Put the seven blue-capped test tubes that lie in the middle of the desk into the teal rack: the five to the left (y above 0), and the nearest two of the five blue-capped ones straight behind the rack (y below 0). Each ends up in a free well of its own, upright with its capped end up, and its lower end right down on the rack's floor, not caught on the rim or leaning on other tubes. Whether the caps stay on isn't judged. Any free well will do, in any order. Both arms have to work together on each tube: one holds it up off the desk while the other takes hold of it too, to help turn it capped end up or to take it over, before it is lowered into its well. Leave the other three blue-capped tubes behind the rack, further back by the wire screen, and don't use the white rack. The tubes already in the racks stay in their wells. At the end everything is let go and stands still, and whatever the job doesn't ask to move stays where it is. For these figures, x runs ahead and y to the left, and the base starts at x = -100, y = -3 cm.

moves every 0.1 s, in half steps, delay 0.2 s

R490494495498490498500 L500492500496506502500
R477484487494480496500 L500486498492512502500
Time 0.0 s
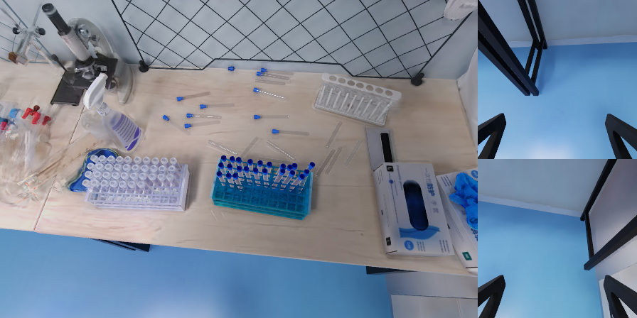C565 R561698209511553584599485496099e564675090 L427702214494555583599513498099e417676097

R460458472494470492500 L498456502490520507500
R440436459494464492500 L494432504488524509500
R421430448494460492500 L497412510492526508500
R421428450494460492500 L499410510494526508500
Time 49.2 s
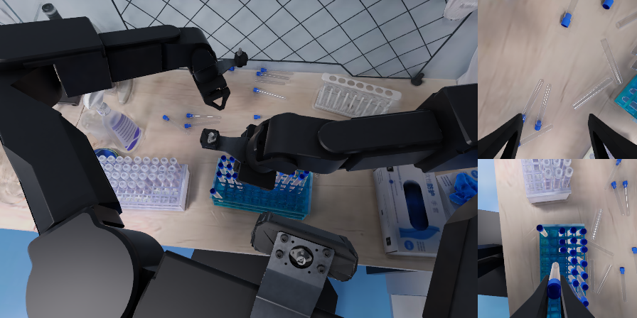C565 R494625299458590515522494597011e592573298 L478650363517598497533491406065e409572327

R494532500 L459520498507512495500
R497540503 L454524495505510496500
R499534504 L457520498504506499500
R500528511 L475522501506506498500
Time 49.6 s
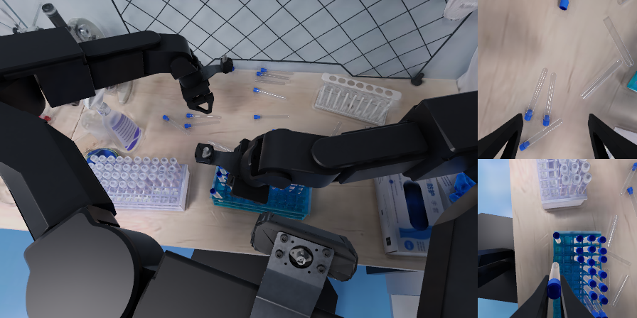C565 R491629296456589511518497598011e590579300 L470653362522598499525494403065e402573323

R500528511 L484524504506508498500
R501526510 L483526500504506499500
R503524508 L480522505504504501500
R503522509 L480520503504504499500
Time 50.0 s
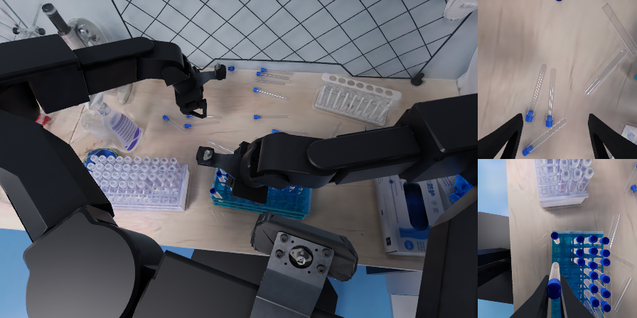C565 R491633297456589511518497598011e589581300 L469656362525597501519497402065e400575322

R502518506 L484516504
R502516506 L484516504503504501500
R501518508 L489518504506508500500
R503518508 L489516504
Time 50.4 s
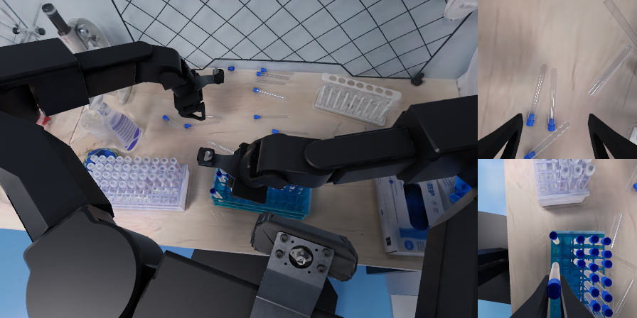C565 R491635298456589511517497598011e589582300 L468658362527596502514498401065e400576322

R503514503 L490510501
R503508501 L491504503
R503508501 L491504503
R503508501 L491504503
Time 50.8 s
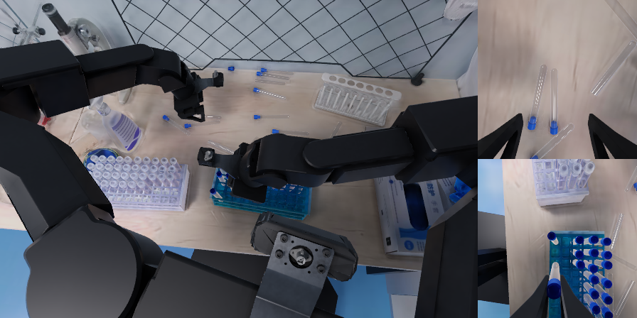C565 R491636298456589511517497598011e589583300 L468660362528596503512500401065e400577322

R503508501 L491504503
R501506502 L491504503
R501504504 L492504501
R501502502 L496502499
R501502502
hold
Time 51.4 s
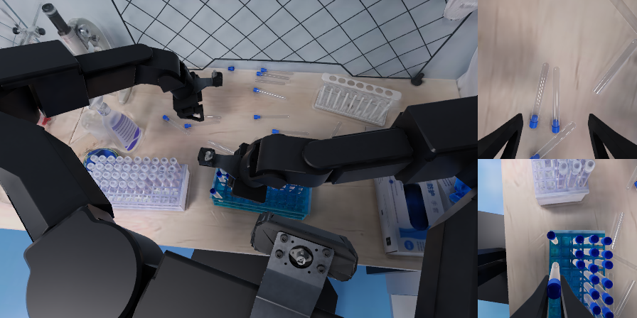C565 R491637299456589511518497598011e589583300 L467660362527596504513500401065e399577321

hold
R503506501 L502508499500500500461
R503510501 L502514499500500500461
R504524501 L507530495498502501475
R505534502 L511544496
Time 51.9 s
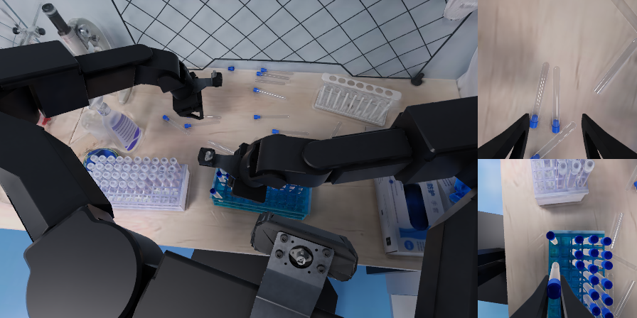C565 R491638299456589511518497598011e589584300 L467661362528596504512500401031e400578322

R506546500 L516552496
R504548501 L519552493
R504532499 L513534495
R503528501 L509528497
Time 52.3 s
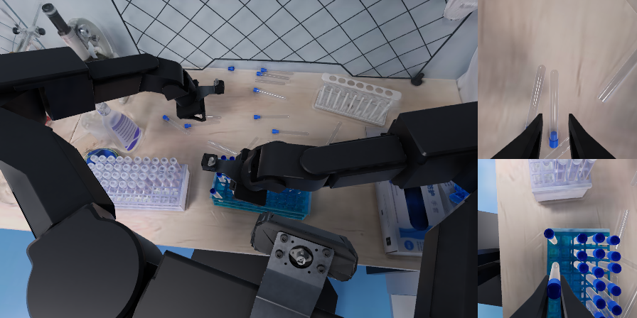C565 R491645299456589511518497598011e589587300 L469669362528596504512500401025e402580324

R501526504 L511524500
R503532501 L512528498
R502522499e503524497 L512522498500504500500
R503516501e503520497 L508518499
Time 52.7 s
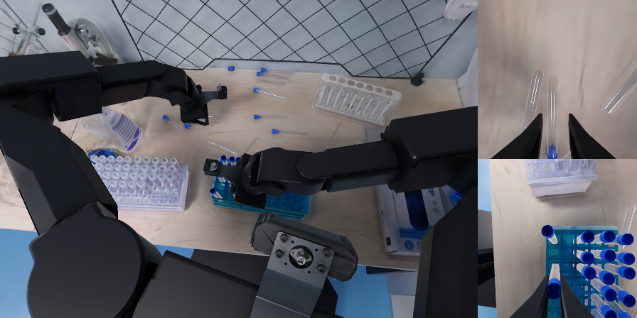C565 R491651299456589511518497598011e589591300 L470673361528596503513500401025e404583325

R502514499 L508516499
R503514503 L509516497
R503516503 L509516497
R503514501 L510516499
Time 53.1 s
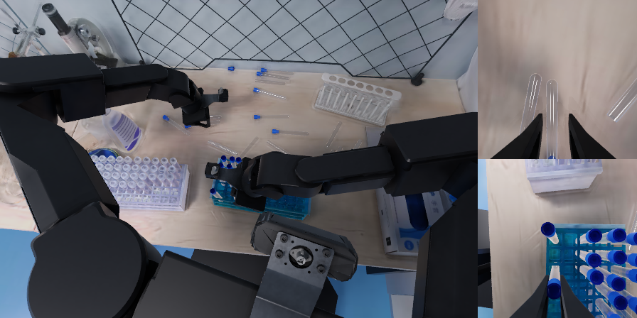C565 R491654299456589511518497598011e589594300 L471676362528596504512500401025e405584326

R503512501 L508516499e508516506
R503508501 L508510499e506514504
R503504501 L510504499
L509500501
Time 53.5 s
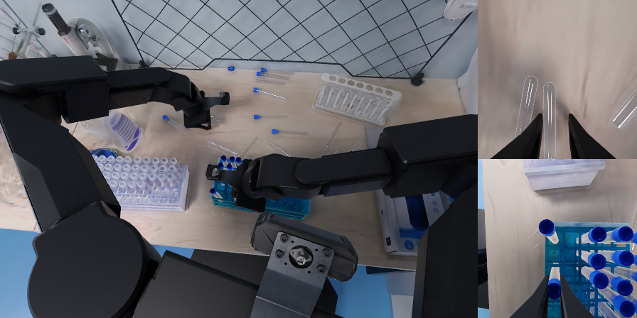C565 R491656299456589511518497598011e589595300 L470678361527596503512500401025e406585327

L509500501
L509500501
L509500501
L509500501
L508500499
L506500500
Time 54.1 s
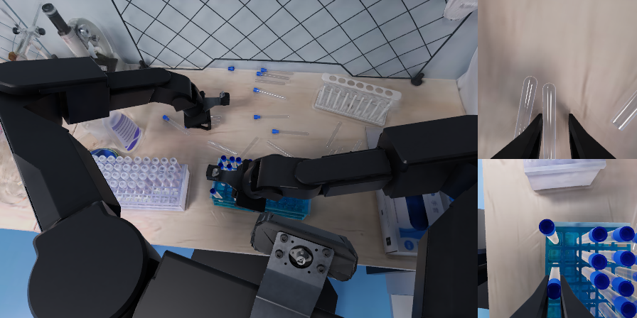C565 R491656299456589511518497598011e589596300 L471678361527596503512500401025e406586327

hold
hold
hold
R500500500497500499520 L502500499500500500474
R500500500497500499520 L500500500500500500474
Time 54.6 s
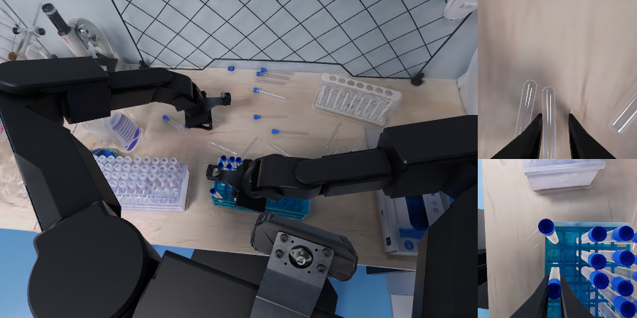C565 R492656299456589511518497598011e589596300 L471678361528596503511500401025e406586327

R499500503500500500518 L499500498498500501487
R497498497 L498500501498500501491
R499498496 L498500501500500500491
R499498496 L498500501500500500491
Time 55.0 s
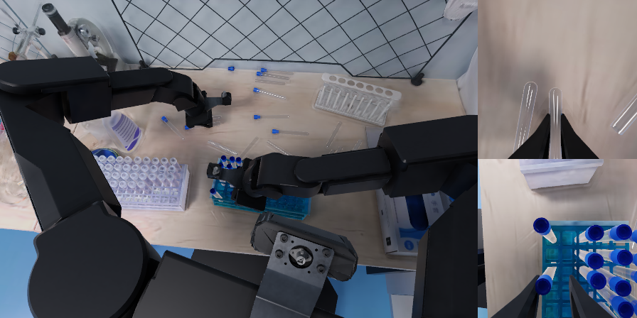C565 R492656300456589511518497598029e589596300 L472678361528596503511500401010e406586327

R499498496
R499488496 L498490501
R499480498 L498480501
R499458498 L500448500497494503491
R498432501 L503418503495488504491
R504420516513498495500 L522406507498486505491
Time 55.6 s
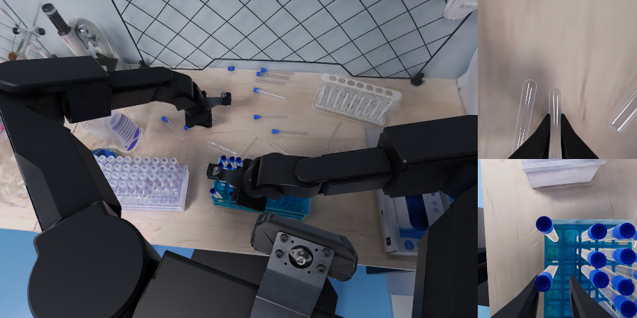C565 R492655298457590508518500598029e589593300 L471676361524597500513497401010e406584327

R509424524519496489500 L537414502496484506491
R515440531525492480500 L561436493493486505491
R516452539528492477500e482432504 L584450491493488505491
R507470525520492484500e484458504 L566468489495496504491e533502522
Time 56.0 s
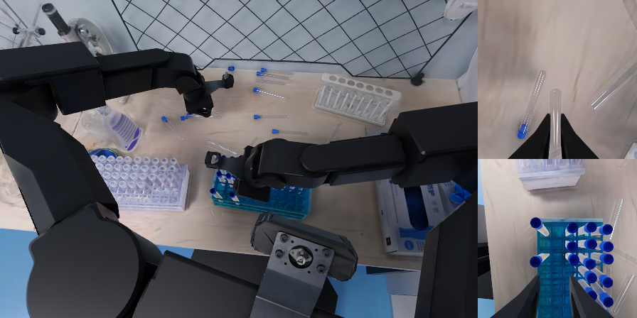C565 R496643303465592516518489598029e589584300 L474662362518598499529493405010e407579327

R509478531518494485500 L562472490495496504491e535504519
R519478548524496477500 L563478492491486505491
R514478544521498482500 L557490486492494503491
R515484541521496482500 L564484490494494502491
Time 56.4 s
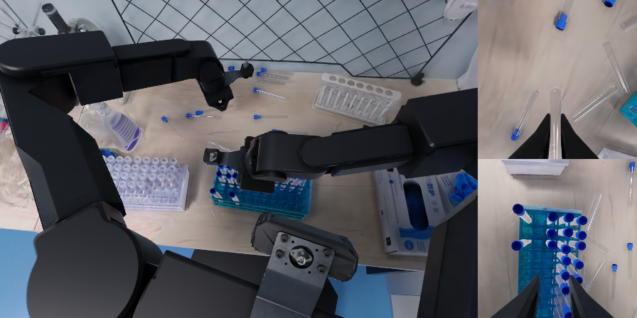C565 R500638309477593528511474596029e587575300 L486657361513599495538490408010e415579332

R524486544524494477500 L559480494492484507491
R519484540519498481500e473436495 L556480495495492504491
R517482543520498480500e468436494 L563476499495492504491
R526484548525496474500 L559470504492482507491
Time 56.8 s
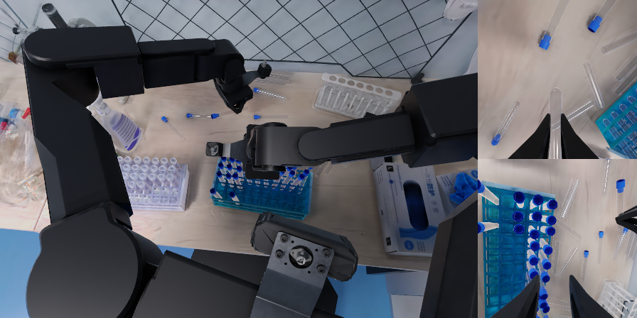C565 R504635317487591540505461592029e585566299 L498656358509599490543487411010e425579336

R517486541519498481500 L556472508499490503491
R518486538519498481500 L563470503499492503491
R523484547523494475500e461446493 L559472504494482506491e570468511
R518484538519496481500e462446490 L555476506497490503491e565464509
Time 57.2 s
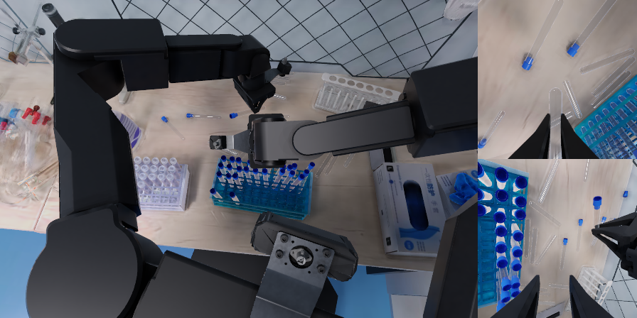C565 R509634324498586550498450586029e580557298 L507654357504599485553485417010e437577340

R518480544522498479500 L554474508501492508491
R524486549525496476500 L551480505493482511491
R520490537519498481500 L546486505496488508491
R515492531512498487500 L549482501498492505491
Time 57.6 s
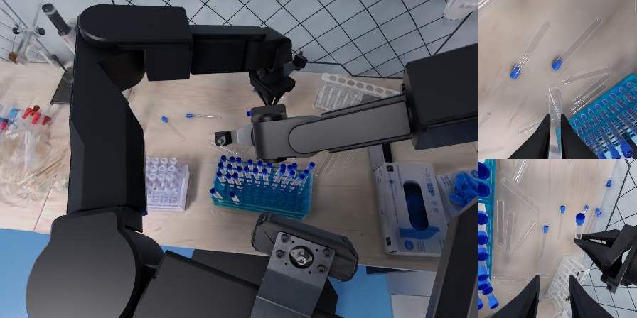C565 R514631332509578562487439578029e576551297 L518650356501598480563483424010e448573341

R515498529509498490500 L540480505494486506491e552478496
R517498530509500490500 L546478509497488503491e556476495
R511494526510498492500 L534480511501494504491
R507496521507498495500 L522486507498490505491
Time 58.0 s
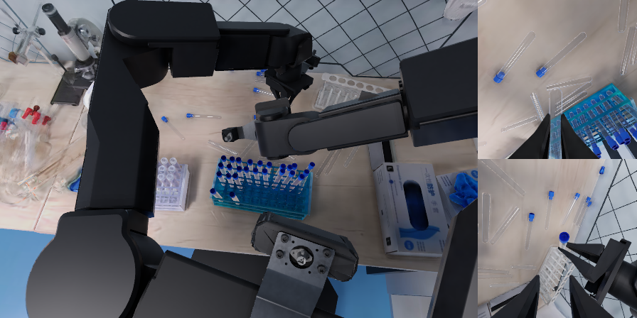C565 R518632337514573566483436575029e574550297 L528648355499597476568483428010e459572341

R506496517e507508502 L515490507496488506491
R506496517e511510500 L518490504498492505491
R507500514 L518490502498492505491
R505502513 L516490503497492503491
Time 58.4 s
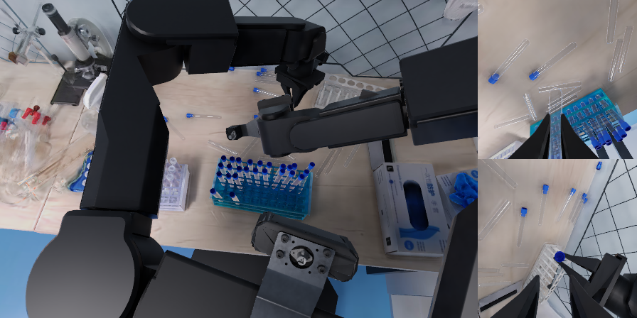C565 R520632339515571569480434573029e574550297 L532646355497596473572483433010e465571341

R502500510 L511492507
R503504509 L510492505499494503491
R503506509 L511492502498490505491
R503504509 L513492502497494503491
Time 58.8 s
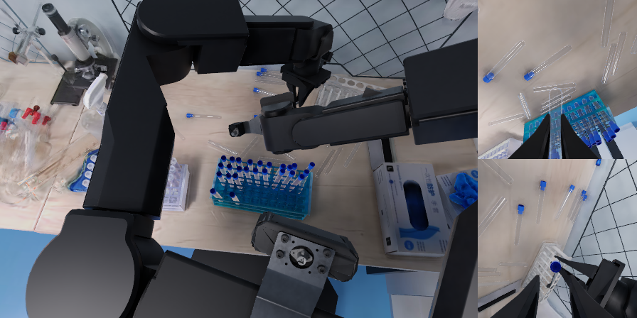C565 R520632340515571569480434572029e576551297 L534646355496595471576483437010e469571340

R503502508e511516502 L507494502
R502502506e510514503 L499496504
L497496503
R495496504 L497496503
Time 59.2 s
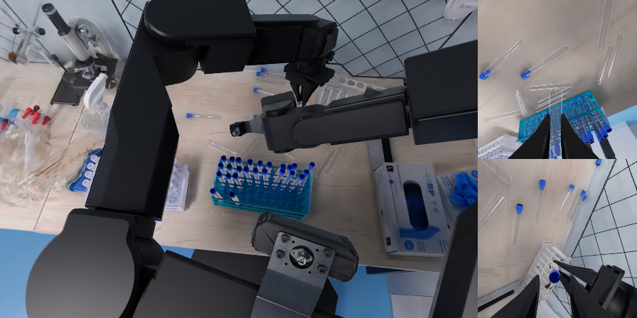C565 R521633341515571568480434573029e576552297 L536645355495595469578484439010e471571340

R495496504 L497496503
R497496503 L498498505
L497496503
L498496505
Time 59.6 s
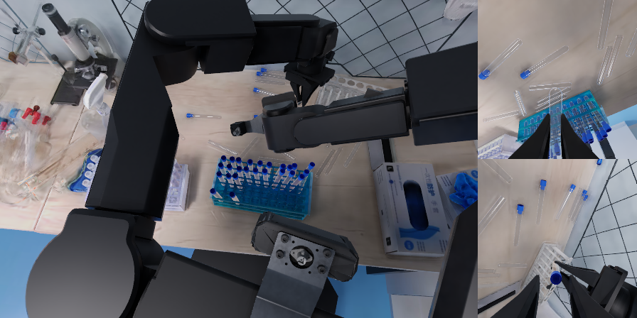C565 R521633341515571569480434573029e577552297 L536645355496595469577484439010e471571340

L499498503
hold
hold
hold
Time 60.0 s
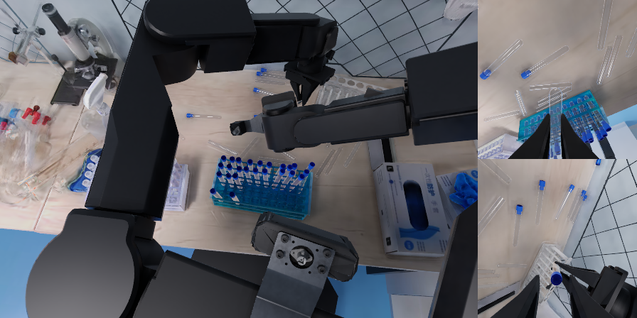C565 R521633342515571569480434572029e577552297 L536645355495595469578484439010e471571340

R504504505
R510506509
R521514518497502499500
R532522523
R532522524e527530503
R530524519e527534503
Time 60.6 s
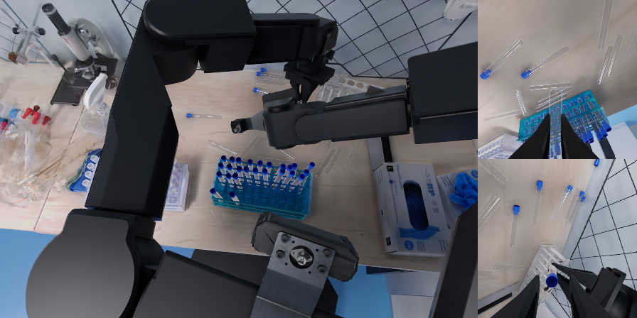C565 R522633345514571569480434572029e579554297 L536645355495595469578484439010e471571340

R519520510
R509508507
R505502502500502500471
R506504500500502500471
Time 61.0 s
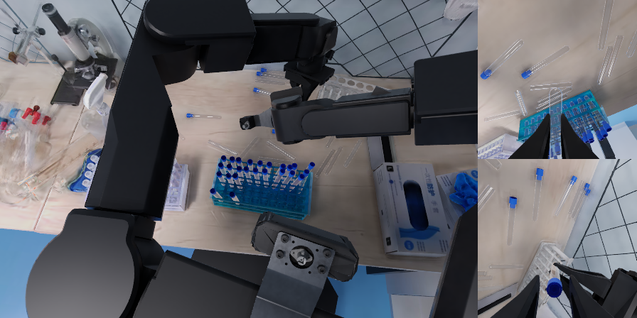C565 R526636347516571568480434573029e581557298 L535645355496595469578484439010e471571340

R504504499500500500484
R504502501500500500490
R504502501500500500490
R506502500499502498490
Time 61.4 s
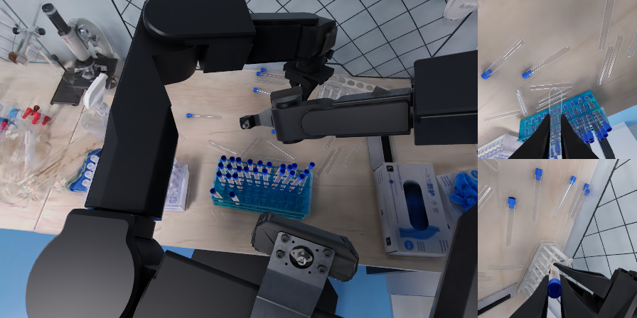C565 R526636347516571568480434573011e582557298 L535645356496595469578484439010e471571340

R506502500
R504502499
hold
Re506506500
Re506506500 L502500499500500500523
L500500500500500500523
L500500500502500499519
R496502499
R496504499
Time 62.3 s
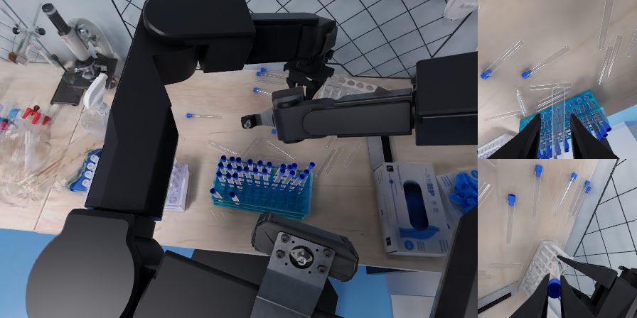C565 R527636347517571568481435573011e582558298 L535645356496595469578484439031e471571340

R496502499
R496502499
R492492495493500509490 L503492508
R485484488486502516490 L504484518
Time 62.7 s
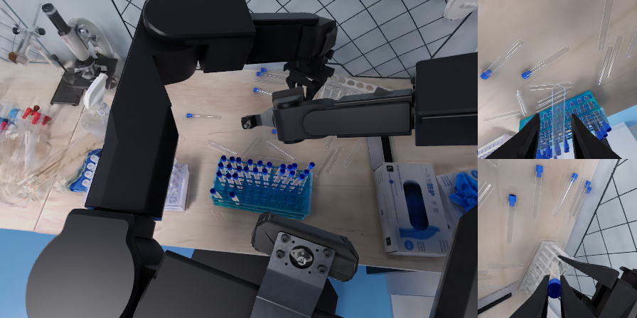C565 R527637347517571568481435573011e583558298 L535645356496595469578484439031e471570340

R475462477483504523490 L480484528503506497500
R471444472481504524490 L457484539508510493500
R475446479490502519490 L448490534507506495500
R476446475492502518490 L438502523509510495500
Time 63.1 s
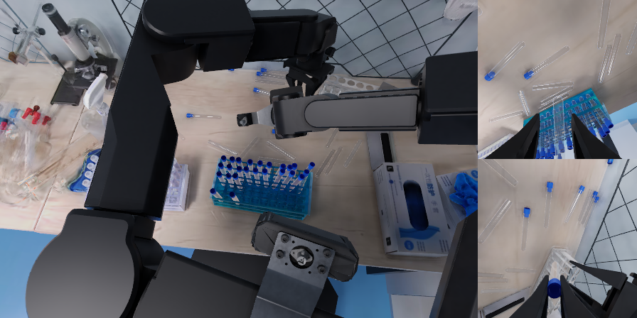C565 R522634342508582556491445583011e585557296 L533643359497595470574482435031e468570340

R470456453482502521490 L437510508510522492500
R474460458487500517490 L444508499506520494500
R478470451487500517490 L437508508508516493535
R480486433482502521490 L435508509511522490535
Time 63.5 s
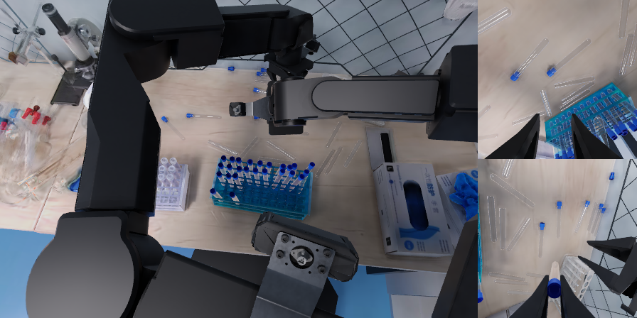C565 R517626336498588548500452588011e589555294 L521644362499597475567482428031e455569341

R483490440487498517490 L441508502506516494521
R483500434483498519490 L436510506506514494500e445484490
R479504425478500523490 L439510507511524490500e444484486
R482502432481498519490 L440504505509518495500
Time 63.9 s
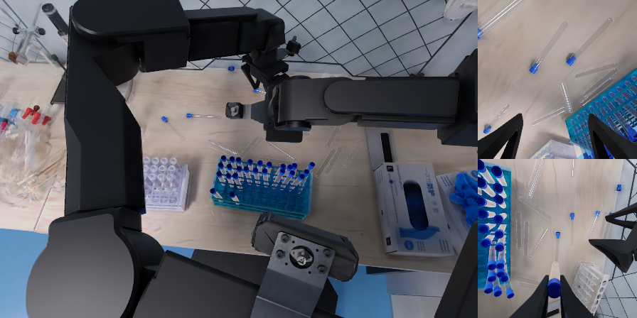C565 R513624327488591539509462592011e593556292 L510646364504598481555482418065e443569340

R482500432483498519490 L435508509506512494500
R477498425480500522490 L437512508509522490500
R484502431483498517490 L444510503506516494500
R484502431483498519490e525544497 L434514507506512494500
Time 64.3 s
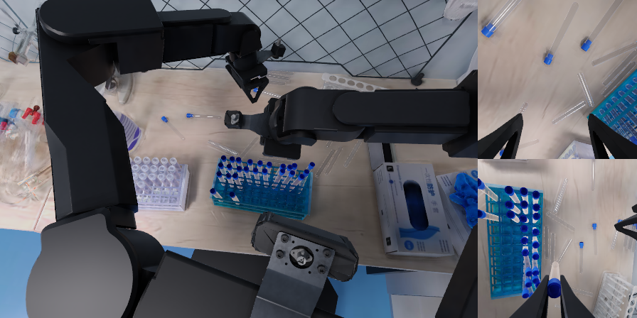C565 R509624315474593527515476596011e597562291 L499647365508599486539484409065e432568337

R479500425478500523490e526552497 L436516506509522490500
R483502430480498520490 L441514502505516492500
R484502433488496515490 L434518507506512494500
R483502430490500512490 L434520507508520493500
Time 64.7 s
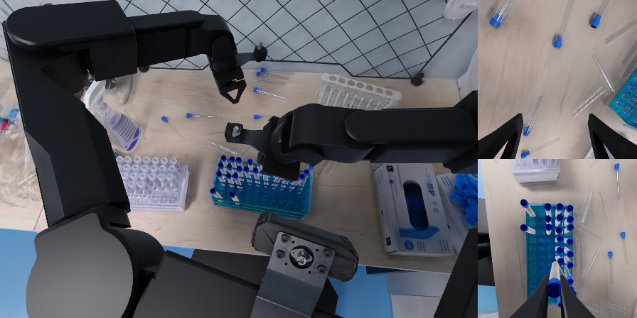C565 R506625303463591515518491598011e601569291 L487648367513599491528488405065e421570333

R485508429491496510490 L442520504504514494500e452528479
R489524457495492504490 L441524507504510494500e455530480
R493534486498494501490 L452522509505512490500
R495540498e493536509 L450516516505508492500
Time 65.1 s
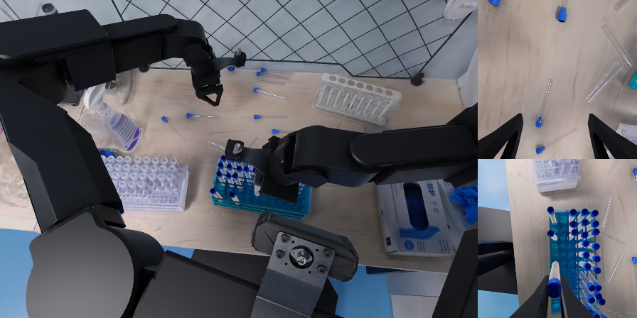C565 R503626295456589512520497598011e602574292 L476652367517598493512491401065e412572329

R497536497e495532508 L461512516504504494500
R496530501 L476518511504508494500
R499524503 L488522509506510494500
R499522503 L489524506504506494500
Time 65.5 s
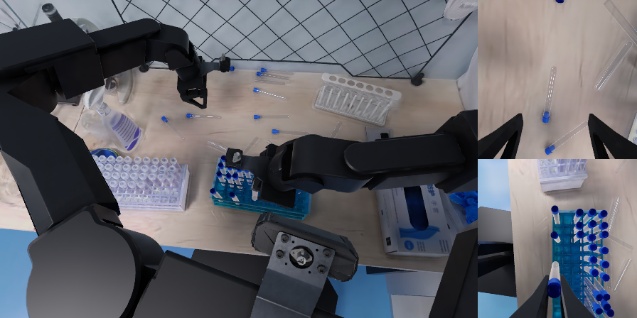C565 R503632295456589511519497598011e602579293 L470654368522598495503494400065e407575327

R499520503 L488522507503506497500
R499520503 L488518509503506497500
R499516503 L493514509
R498516501 L496514506503504497500
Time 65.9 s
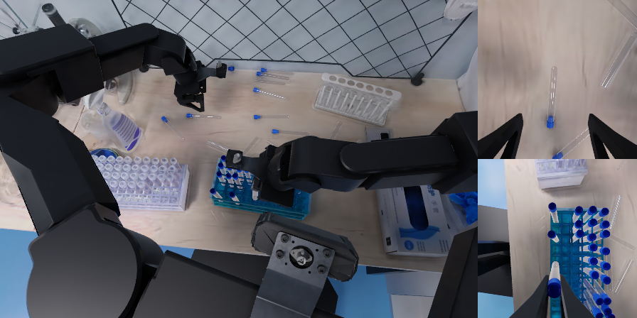C565 R503635296456589511519497598011e601580293 L469658368525597496496497400065e406577327

R499514503 L499514504506508494500
R498514501 L498514505502506495500
R499510498 L495508504
R499508496 L495504508
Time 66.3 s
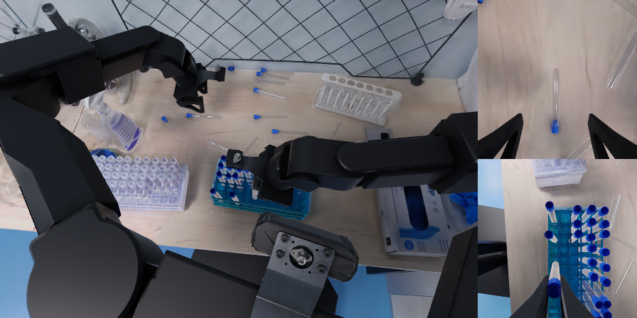C565 R503636297456589511519497598011e601581293 L469660368528596497491499400065e406578327

R499506496 L498504507
R499506496 L498504505
R499506496 L498504505
R499504496 L499502504
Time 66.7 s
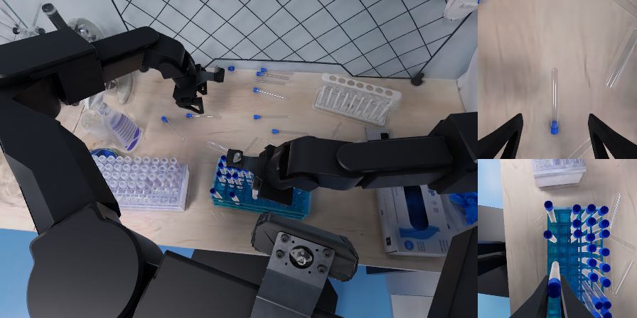C565 R503637297456589511519497598011e601582293 L469660369528596497491499400065e406578327

R497502497 L499502503
hold
hold
hold
